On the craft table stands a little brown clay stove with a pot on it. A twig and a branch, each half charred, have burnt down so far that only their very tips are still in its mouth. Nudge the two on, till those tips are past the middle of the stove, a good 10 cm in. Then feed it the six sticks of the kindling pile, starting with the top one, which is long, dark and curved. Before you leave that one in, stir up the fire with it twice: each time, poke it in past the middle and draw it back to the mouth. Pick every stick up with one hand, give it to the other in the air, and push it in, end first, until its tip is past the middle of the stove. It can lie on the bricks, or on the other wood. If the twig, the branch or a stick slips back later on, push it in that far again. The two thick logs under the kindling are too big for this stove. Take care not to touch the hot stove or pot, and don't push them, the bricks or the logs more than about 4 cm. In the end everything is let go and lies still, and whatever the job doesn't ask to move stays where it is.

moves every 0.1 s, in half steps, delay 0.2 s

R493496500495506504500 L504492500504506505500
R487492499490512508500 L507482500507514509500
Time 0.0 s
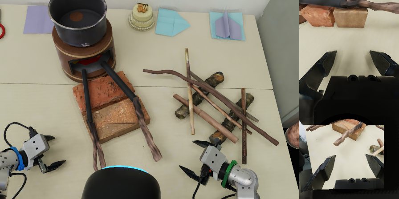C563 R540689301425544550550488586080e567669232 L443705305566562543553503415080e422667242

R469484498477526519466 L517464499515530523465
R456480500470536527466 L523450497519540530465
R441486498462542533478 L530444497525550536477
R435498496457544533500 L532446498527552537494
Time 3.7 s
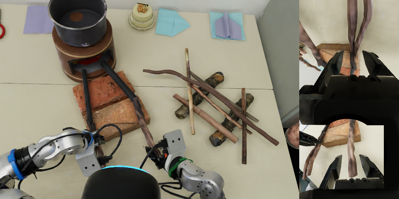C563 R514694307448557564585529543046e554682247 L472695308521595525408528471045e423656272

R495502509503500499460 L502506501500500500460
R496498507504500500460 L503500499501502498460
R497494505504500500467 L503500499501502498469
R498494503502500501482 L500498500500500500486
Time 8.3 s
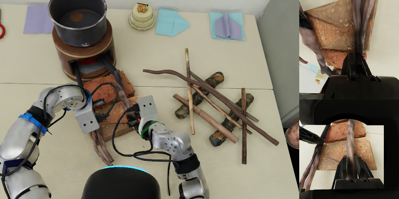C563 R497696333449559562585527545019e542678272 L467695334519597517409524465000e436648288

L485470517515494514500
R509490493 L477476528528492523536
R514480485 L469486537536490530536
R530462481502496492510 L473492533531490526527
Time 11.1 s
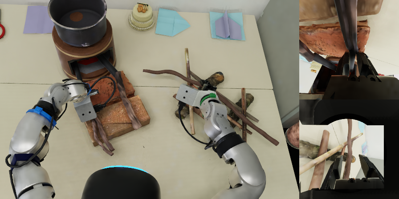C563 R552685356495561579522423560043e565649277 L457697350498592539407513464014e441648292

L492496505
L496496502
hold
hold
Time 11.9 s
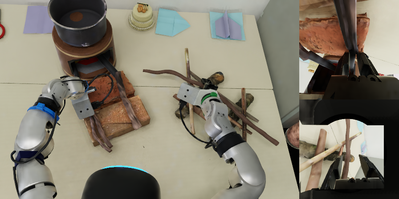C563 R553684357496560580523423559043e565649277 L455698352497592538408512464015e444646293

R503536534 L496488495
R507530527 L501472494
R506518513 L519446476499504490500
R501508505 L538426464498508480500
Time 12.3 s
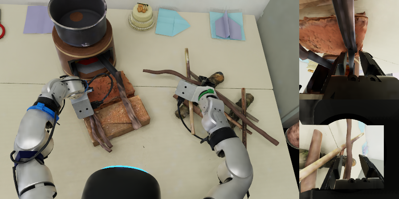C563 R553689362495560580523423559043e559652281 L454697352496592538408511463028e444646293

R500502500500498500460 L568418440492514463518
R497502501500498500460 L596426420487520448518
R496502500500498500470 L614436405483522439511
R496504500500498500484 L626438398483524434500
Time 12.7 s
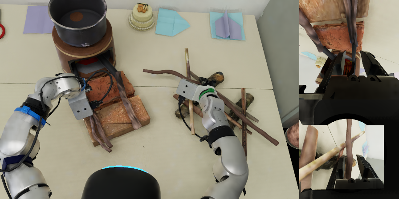C563 R554691364496560580524422559023e557653283 L459686345507593535408520466040e436643290

R496500500500498500484 L629444393481524433500
R496498500500498500484 L627448391482524436500
R495482497498500503490 L626452393482522436500
R493466496496500507490 L625456395484520437500
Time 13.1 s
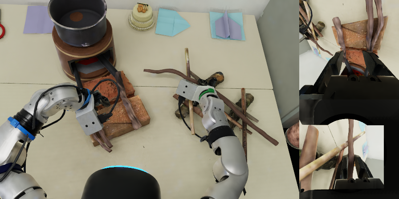C563 R554691364496560580523422559017e557653283 L476679330539589524414544473046e430645285

R488456486487506522490 L626460398484520437500
R479454476480510534490 L627464399484520437500
R468462465470514550490 L614468414485518442500
R460470458465516559490 L598474428486516450500
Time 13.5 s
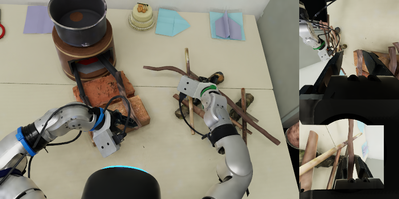C563 R553686363494563578528426561017e559650282 L501673309573568505435572477046e430651283

R453478454462516564490 L563486456492510467500
R454480452462516564490 L536494475493506480500e520534498
R451482453462514564490 L512496491498500492500
R451484453464514565490 L505494496
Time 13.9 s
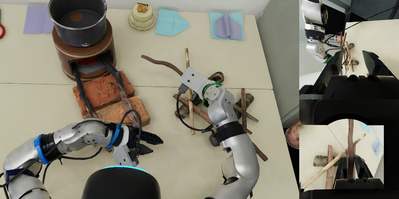C563 R548681357481571568552449568017e561646281 L516669299588547494453585475046e435659284

R449484453463514566490 L499494502
R450484454463514566490 L500496500
R451490453463512566490
R453492454463512566490
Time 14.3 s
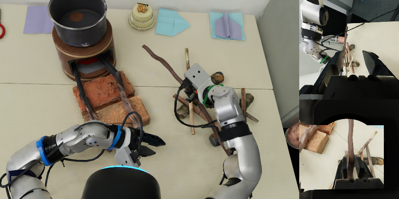C563 R539678348458573554572491569017e562645281 L518669297589545493455586475046e436661283

R451492457463512566490 L501496498
R452488460462512568490
R453488461464512569490
R457488463465510567490
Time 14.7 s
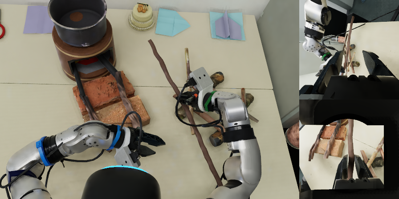C563 R532678341436564543573533559017e562647280 L518669298589544494456586475046e436661283

R458486466465510567490
R458484468465510567490e491544492
R462484470466510566490e489546491
R467480473469508565490
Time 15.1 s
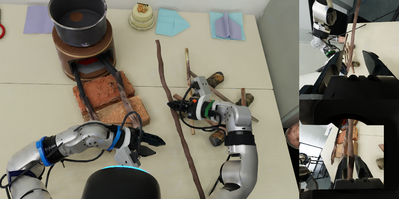C563 R525678335419545537558569543017e562653278 L518669297589544494456586475046e436662283

R477478480476506553490
R481482484481504540490
R489486491490502524490
R492490493496500514490
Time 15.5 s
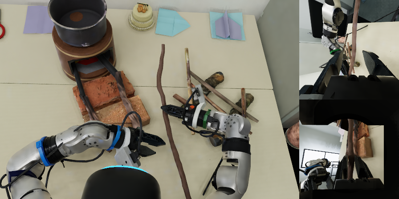C563 R520677331410525536536590526017e561660277 L518669297589544494456586475046e436662283

R496494495499498506490
R496496495
R496496495
R494496494
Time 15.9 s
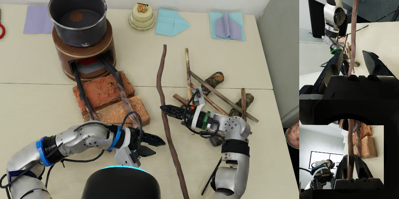C563 R519676330409519537529593522017e560661276 L518669297590544494456586475046e436662283

R496496495
R496496495
hold
hold
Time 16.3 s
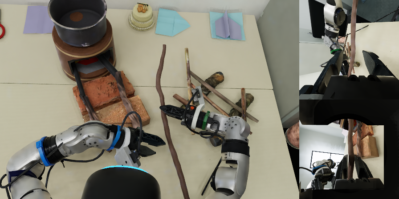C563 R518675330409518536527594522017e560661276 L518669297590544494456586475046e436662283

hold
hold
L508504498
L518510497
L536520494
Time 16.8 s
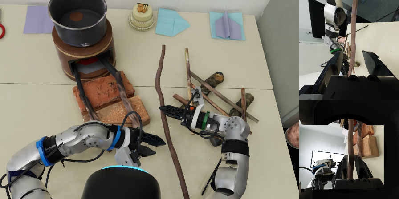C563 R518675330408518536527594522017e560661276 L518669297590544494456586475046e436662283

L551528493498500499500
L546526497
L535524500
L518514501501500503460
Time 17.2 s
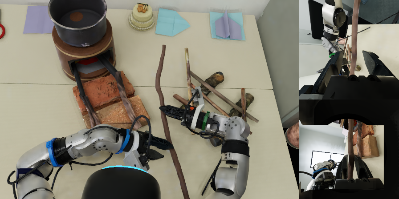C563 R518675330408518536527594522017e560661276 L524671296590543492457586474046e441664284

L509508501501500503460
L503502502502500501468
L503498502501500498486
L502498501501500498486
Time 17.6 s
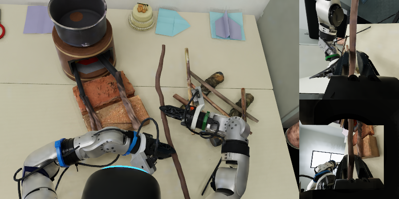C563 R518675330408518536527594522017e560661276 L527674296590544493456586473016e444666285

L502498501500500500486
hold
hold
R500502500500500500514
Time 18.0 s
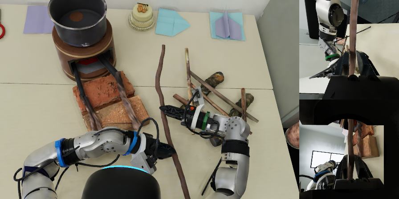C563 R518675330408518536527594522017e560661276 L527674296590544493456586473016e444666285

R500502500500500500513
R500502500500500500511
hold
hold
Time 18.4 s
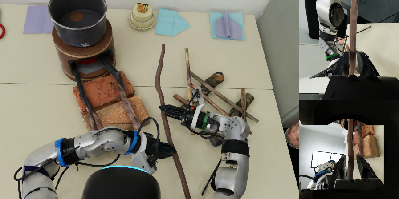C563 R518675330408517536526594522028e560661276 L528674296590544493456586474016e444665285

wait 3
R502500501
R520496493500500500510 L489504503496494511490
R538494487500500500510 L479508504492490521490
R558496488501506491510 L463514504485480537490
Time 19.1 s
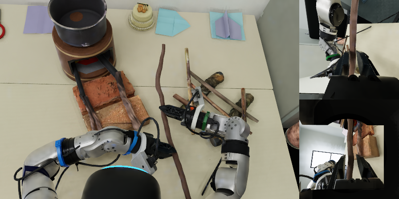C563 R519675329408517536526594522030e561661276 L527674296589545493455585473016e444665286

R566502490501510482505 L452522502480474549490
R564508510505518464500e530474476 L445534495476468556490
R555512525510524452500e523480481 L442546491474466559490
R549520543512530444500 L438560487472464560490
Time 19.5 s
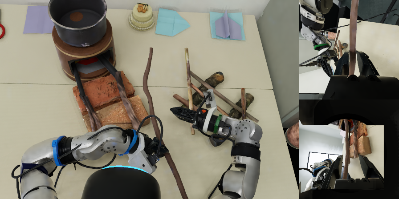C563 R528676328412524540535591521042e565658273 L521676296578563497441571461016e444662287

R547520551516532442500 L435566487472462560490
R553522559515534439500 L441560490476468549490
R555524560516536437500 L449552496481474540490
R551530563515536439500 L467532501490484524490
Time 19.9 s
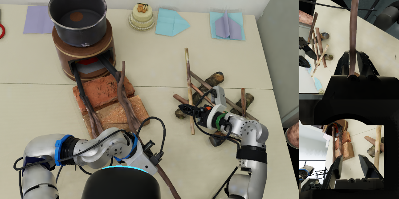C563 R537680334431548554566573518042e567657271 L511685293552585498431541440016e446658291

R547532565515534439500 L481518505496490514490
R538530553511528451500 L491508507501494505490
R531520542510522459500 L496504507
R522508525507512476500 L499502506e497484505
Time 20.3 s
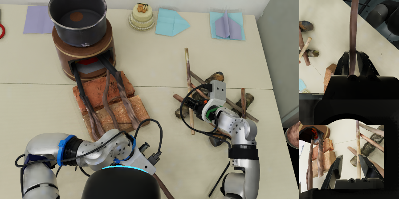C563 R544687344462563568589544508042e565659272 L506690292540591495432526432016e447656291

R514498515505506487500 L499500506e497484505
R509494508503504495500
R507494504
R507494504
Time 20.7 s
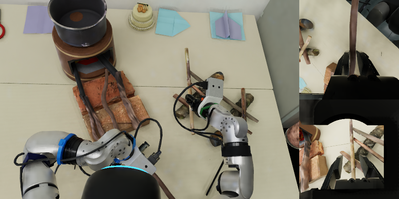C563 R547689348475565572595532504042e563660274 L506690293540592497432527431016e447655292

R504492505
R504494505
R503494502
hold
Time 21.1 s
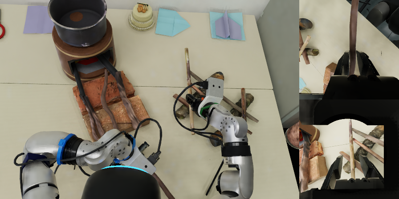C563 R547689348476564573595531503042e563660274 L506690293540592497433527431016e447655292

hold
hold
hold
L494504515500502500490
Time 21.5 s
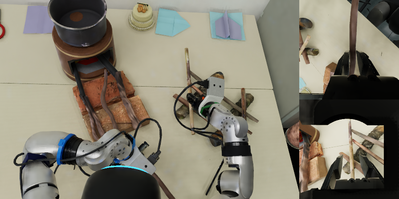C563 R548688348477564573595531503042e563659274 L506690293540592497433527431016e446655292

L485506526502504501490
L467508560
L454506582502504501490
L442504603
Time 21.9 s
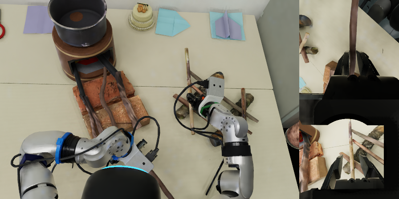C563 R547688348477564573595531503042e563659274 L504691295539592497432526432016e445654291

L438500609
L437498611
L438496609
L452494585
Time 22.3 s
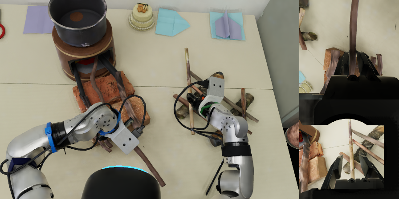C563 R547688348477564573595531503042e563659274 L493693314537593498431526433016e439651289

L464494560
L487494522
L505492496
L533492452e479488492
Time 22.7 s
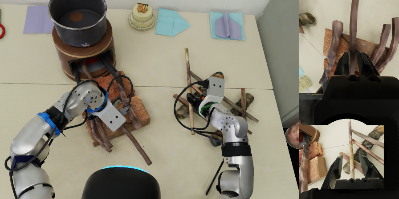C563 R547688348477564573595531503042e563659274 L485694327537593497430525433016e440650291

L549494422e474490489
L566500388
L579498375
L573500376
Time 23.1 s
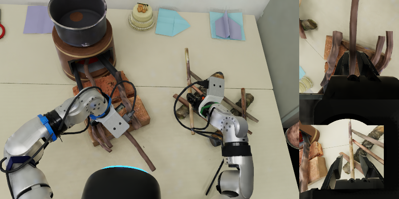C563 R547688348477564573595531503042e563659274 L490692320537593498430527433016e439649290

L568500382
L545500415
L527500446
L502500492
